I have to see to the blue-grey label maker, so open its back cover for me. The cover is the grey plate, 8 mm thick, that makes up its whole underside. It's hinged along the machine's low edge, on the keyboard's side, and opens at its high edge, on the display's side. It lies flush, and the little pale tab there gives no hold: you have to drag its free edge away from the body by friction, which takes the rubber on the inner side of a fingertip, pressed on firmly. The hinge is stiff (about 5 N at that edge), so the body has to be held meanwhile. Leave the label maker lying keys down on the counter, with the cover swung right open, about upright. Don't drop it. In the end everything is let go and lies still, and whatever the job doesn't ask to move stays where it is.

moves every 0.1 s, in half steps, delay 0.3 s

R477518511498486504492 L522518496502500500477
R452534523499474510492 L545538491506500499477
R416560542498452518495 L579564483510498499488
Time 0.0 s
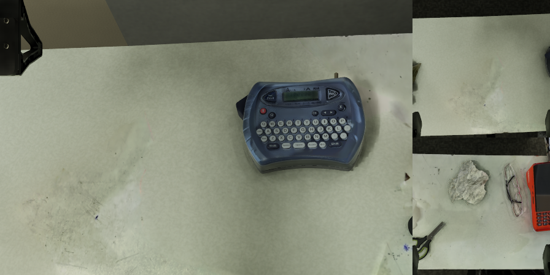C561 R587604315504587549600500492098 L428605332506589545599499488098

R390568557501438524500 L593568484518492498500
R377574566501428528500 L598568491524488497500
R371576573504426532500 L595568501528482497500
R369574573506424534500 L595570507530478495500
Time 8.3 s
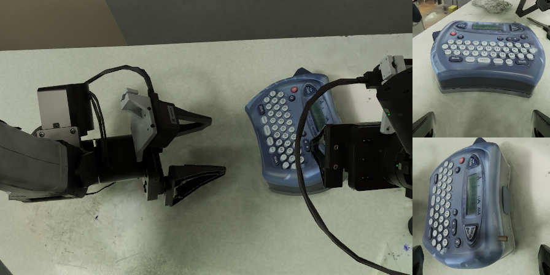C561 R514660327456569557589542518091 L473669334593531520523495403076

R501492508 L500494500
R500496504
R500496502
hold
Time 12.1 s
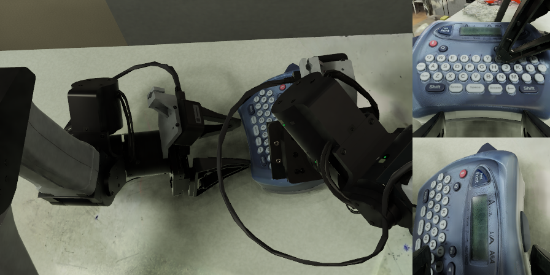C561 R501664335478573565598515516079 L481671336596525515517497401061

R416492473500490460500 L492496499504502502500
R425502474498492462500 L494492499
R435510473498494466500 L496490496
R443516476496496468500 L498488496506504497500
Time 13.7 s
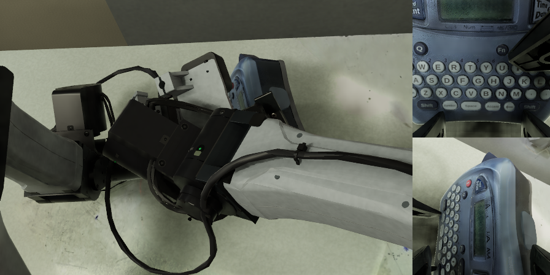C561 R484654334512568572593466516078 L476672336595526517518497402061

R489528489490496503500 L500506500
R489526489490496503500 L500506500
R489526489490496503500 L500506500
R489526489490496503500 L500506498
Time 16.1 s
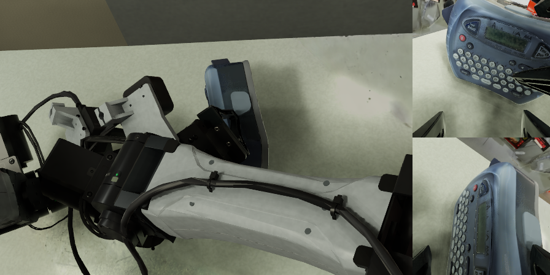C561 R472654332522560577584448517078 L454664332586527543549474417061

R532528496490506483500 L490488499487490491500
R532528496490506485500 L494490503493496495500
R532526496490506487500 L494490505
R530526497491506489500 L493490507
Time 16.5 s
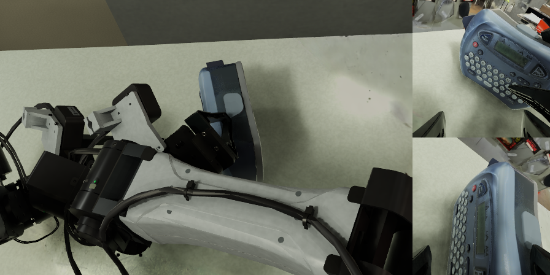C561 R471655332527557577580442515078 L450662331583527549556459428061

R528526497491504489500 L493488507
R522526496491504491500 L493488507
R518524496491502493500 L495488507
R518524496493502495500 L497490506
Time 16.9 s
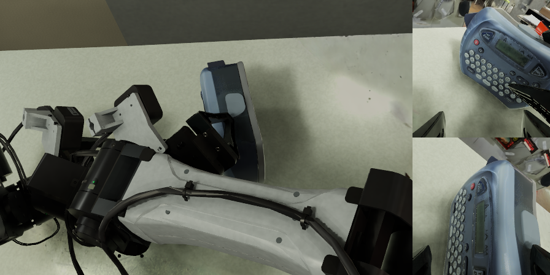C561 R472655332529557577579440515078 L450662330583527549556456430061

R516524498491502495500 L499492506
R512524497492502497500 L500496504
R508522495490502501500
R508522495490502501500
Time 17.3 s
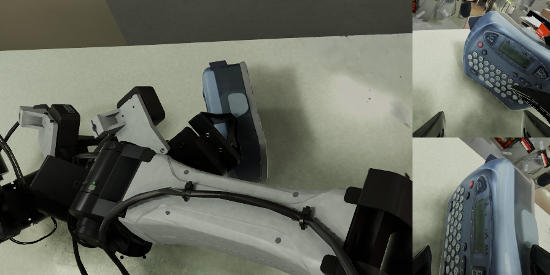C561 R473656332531556577577438514078 L449661331582527550557456430061

R497522494490502501500 L500498502502500500534
R489522493490502501500 L500498502502500500534
R485498496494500501500 L500498500504500500519
R480474500502498504500 L506496495
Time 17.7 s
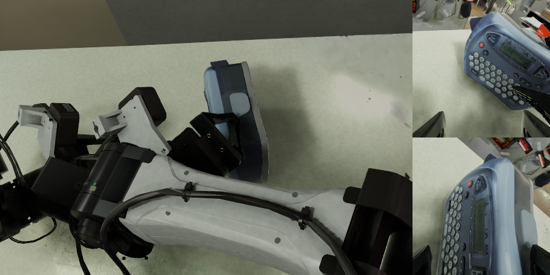C561 R474656332531555578576437514078 L449661331582527550557456431068

R482446502502498518500 L509498493
R482418504501500530500 L509500491
R492388515500500556500 L507502491
R500354522501500580500 L507504491
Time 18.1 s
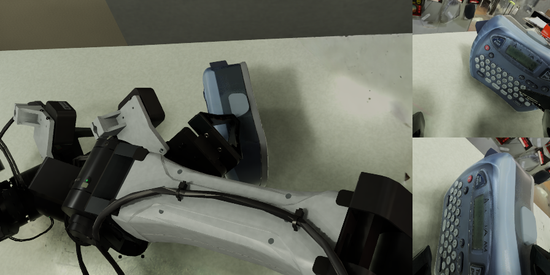C561 R474656331534557575574435516078 L447660332581527552559458431094

R517348540501502602500 L507500493480498500500
R519352560507504614500 L506494497464494500500
R513384563503500616500 L506484499440488501500
R504414558497494613500 L502482502422484501500
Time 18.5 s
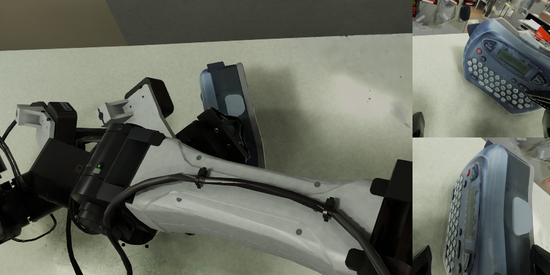C561 R476652329524569569585451520078 L449660331583525550556456430094

R495436541486484608500 L504488496403480501500
R491440529482476607500 L507496487393478500500
R490438517478470605500 L510500481387478501500
R491436509476468605500 L509500477386478503500
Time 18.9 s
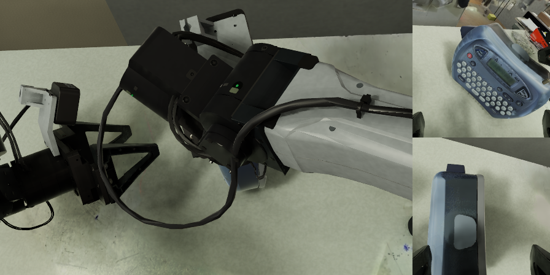C561 R486645335493580559599497515078 L452654332583533545555441441094

R491434505475464603500 L530508481396480504500
R494436503475462601500 L552518482406482504500
R496434500477462601500 L569528486432484506500
R500434498479460601500 L566530501457484509500
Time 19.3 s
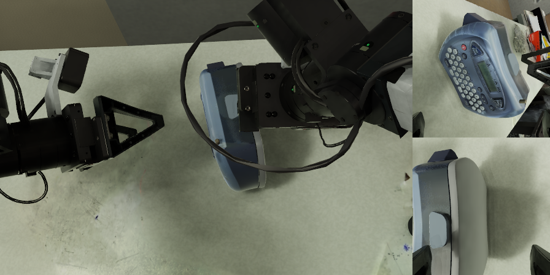C561 R493651336456582537590543512078 L455649332582549530556421476094

R500460496479460597500 L548526517479484510500
R501486492478460593500 L535524524491484509500
R485508492494468569500 L517528528497484510500
R467514496511478547500 L505534530501486510500
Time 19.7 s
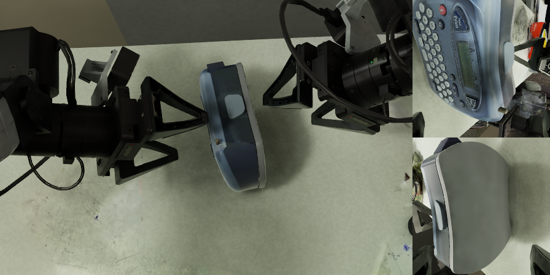C561 R498653335421560512560580501078 L469651328582555513555417502094

R460500506528486531500 L495542527501488510500
R459490515535492522500 L491548523503490510500
R472474521536496516500 L488550521501492510500
R483466524534498512500 L488548519503492510500
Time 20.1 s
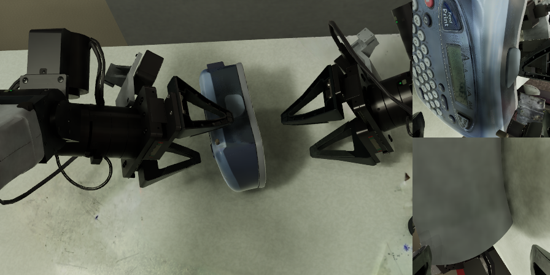C561 R498664332407535494535592486078 L474654329582556514555417507094

R489458523533498510500 L490538519503494510500
R490460521529498509500 L490534517503494510500
R492464519529500507500 L483530514500492514500
R492464519527500507500 L479532508496490519500
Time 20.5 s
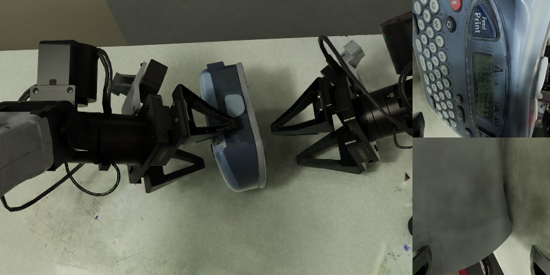C561 R495667331405530492531594489078 L474660329582556514555417508094

R492466519525500505500 L465556492485488530500
R494470515521500504500 L453578477474484539500
R495474511516500502500 L455576477474486537500
R497478508512500503500 L455574479476486537500
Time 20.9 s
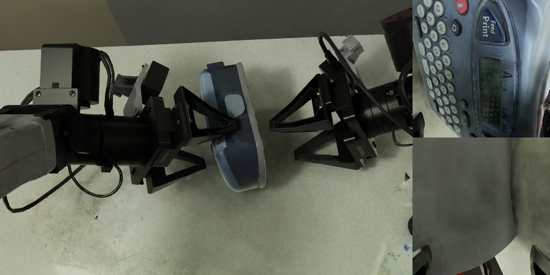C561 R495665332404529493529595493078 L474660330582556515555417508094

R499484508510502501500 L455574479476486537500
R501492506 L455574479476486537500
R500500504 L455574479476486537500
L455574479476486537500
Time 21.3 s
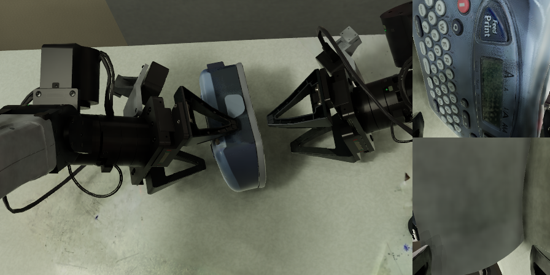C561 R494663333404527495527596500078 L474661330582556515555417508095

R500504500 L455574479476486537500
L457574479476486537500
L457574479476486537500
L455574479476486537500
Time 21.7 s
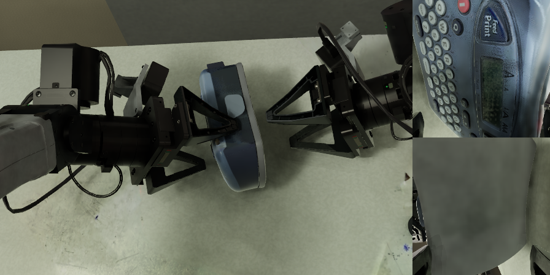C561 R494662334404528496528596502078 L474661330582556515555417508095

R496506496496500500478 L455574479478486537500
R492508497496498500478 L455574479478486537500
R487512495496498500488 L455574479478486537500
R487514495 L455574479478486537500
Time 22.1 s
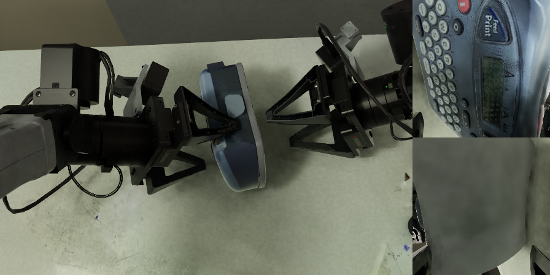C561 R494662334404528496528596502073 L474661329582556515555417508095

R486516498 L455574479478486537500
R484516500494502499500 L455574479478486537500
R482518500494502499500 L455574479478486537500
R482520500492502497500 L455574479478486537500
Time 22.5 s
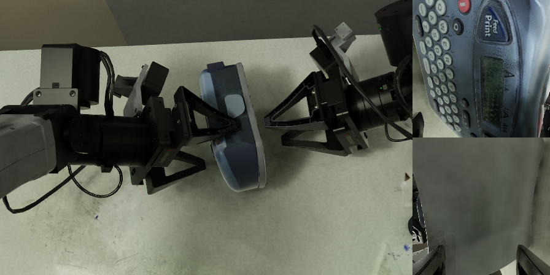C561 R492661333404527495527596504057 L474661329582556515555417508095

R484522500492502497500 L457574479478486537500
R500500500500500500500 L457574479478486537500
L457574479478486537500
L457574479478486537500
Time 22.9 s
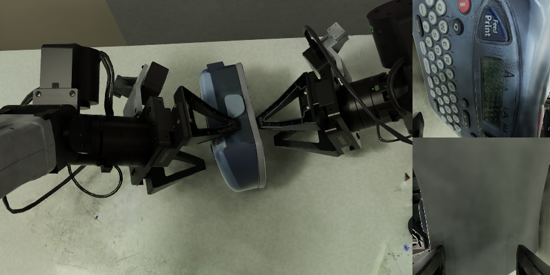C561 R490661333404527496527596503057 L474661329582556515555417509095

L458574481478486537500
R508504501498500500500 L456574481478488537500
R518506502496500498500 L457574479478488537500
R518486502 L457574479478488537500
R514464498 L458574481478488537500
R508456501 L458574481478488537500
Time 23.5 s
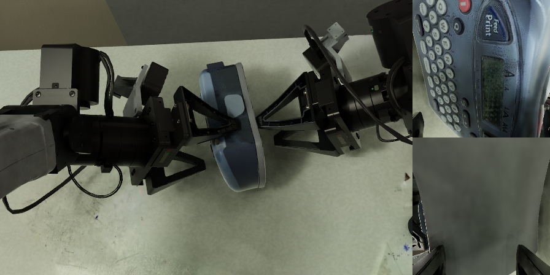C561 R490661333404528496527596503057 L474661329582556515555417509095

R502456504 L458574481478488537500
R492474503 L458574481478488537500
R484490498 L458574481478488537500
R482498498 L458574481478488537500
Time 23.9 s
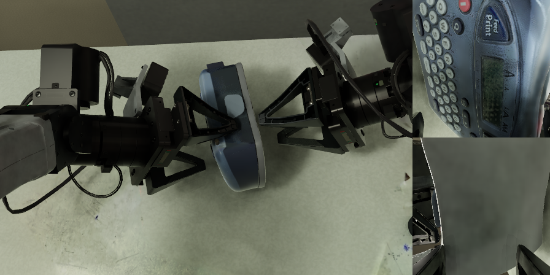C561 R491657333404528496528596503057 L474661329582556515555417509095

R480502500 L456574481478488537500
R487508506 L458574481478488537500
R493516511 L458574481478488537500
R497518510 L457574479478488537500
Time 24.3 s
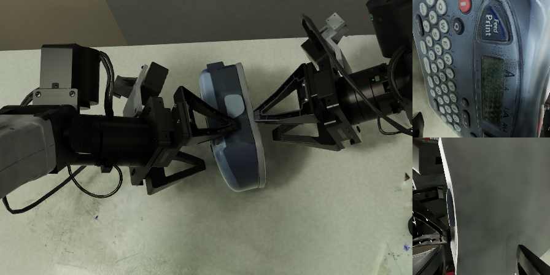C561 R489655332404528495528596503057 L474661329582556515555417509095

R499526508 L458574481478488537500
R499534506494502499500 L458574481478488537500
R499542506492502497500 L458574481478488537500
R500542504492502497500 L458574481478488537500
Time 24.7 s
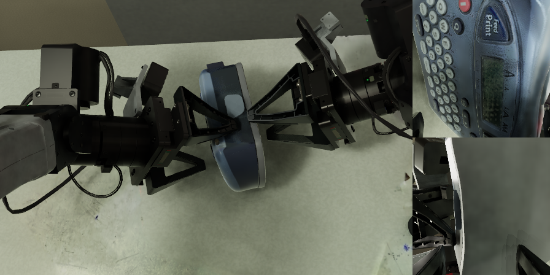C561 R488654332404527495527596505057 L474661329582556515555417509095

R500536502492502497500 L458574481478488537500
R500528502492502497500 L456574481478488537500
R500528502492502497500 L456574481478488537500
R502528502492502497500 L458574481478488537500
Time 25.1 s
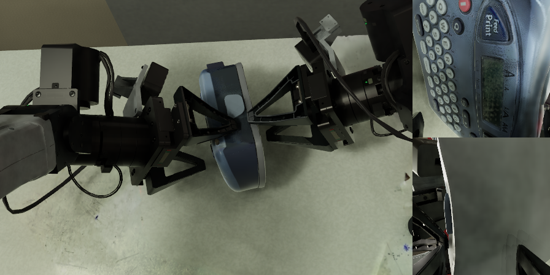C561 R488656333404527496527596505057 L474661329582556515555417509095

R502528500492502497500 L457574479478488537500
R502524500492502497500 L457574479478488537500
R502518500494502497500 L458574481478488537500
R502518500494502497500 L458574481478488537500
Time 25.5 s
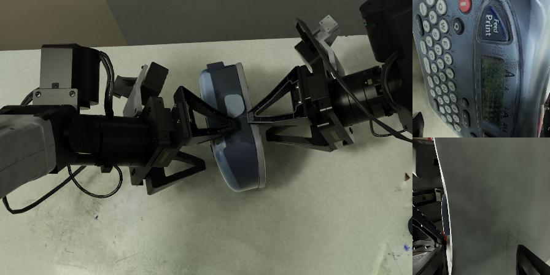C561 R488657333404527495527596505057 L474661329582556515555417509095

R502516500494502497500 L458574481478488537500
R502516500496502496500 L456574481478488537500
R504516498496502496500 L456574481478488537500
R508530495487506489500 L461574472478486537500
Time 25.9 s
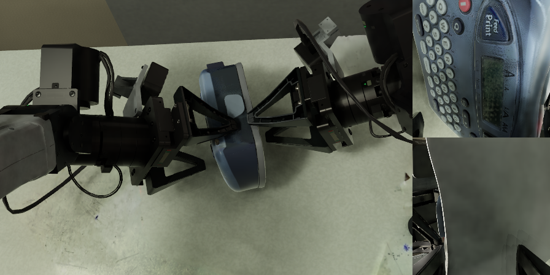C561 R487658333404526495526596504057 L474661329582556515555417509095

R511548493480510482500 L468574463478488537500
R519572488473512475500 L466574466478486537500
R526596485466516468500 L466574466476488537500
R532602484464518466500 L464576466474490535500
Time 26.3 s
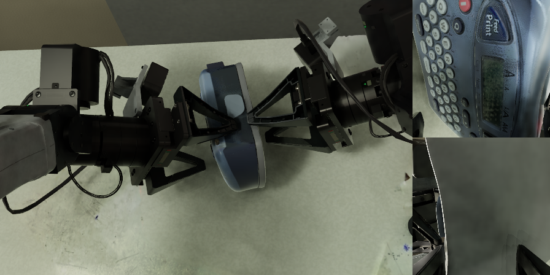C561 R487658333404526495526597504057 L474661329581556515555417509095

R540610483462520464500 L462578466474490535500
R551612486462522462500 L460580464474490537500
R559614487462522462500 L458582462472490539500
R567616486462522462500 L458584462472488539500
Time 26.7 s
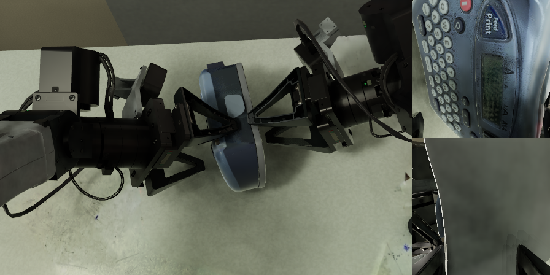C561 R488658333404526495526597503057 L474660329580557517556418510095

R577616487462522462500 L456586463472488541500
R581614489462522464500 L453586461472488541500
R583612489462520464500 L449588461470488542500
R581612489464520464500 L447588460468486542500
R575612488464522464500 L447588460468486542500
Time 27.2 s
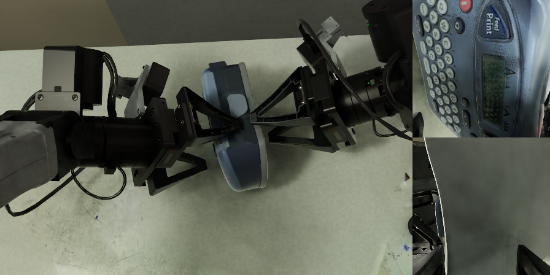C561 R489658333404526494526596504057 L475660329580557517556418509095

R567610486464522464500 L445590460468486542500
R561610485466522464500 L445590460468486542500
R557608486466522464500 L445590460468486542500
R555606486466522464500 L445590460468486540500
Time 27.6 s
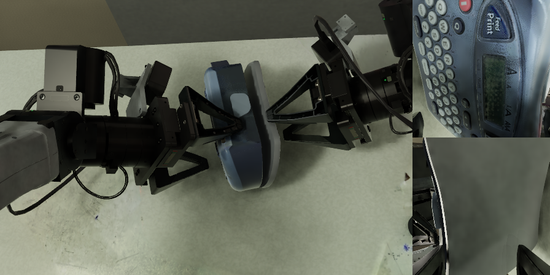C561 R493658334404526494526597503057 L476660329580557517557418508095

R553606484466522464500 L445590460468486540500
R551606484466522464500 L445590460468486542500
R549606484468522463500 L445590460468486542500
R549606484468522463500 L445590460468486542500
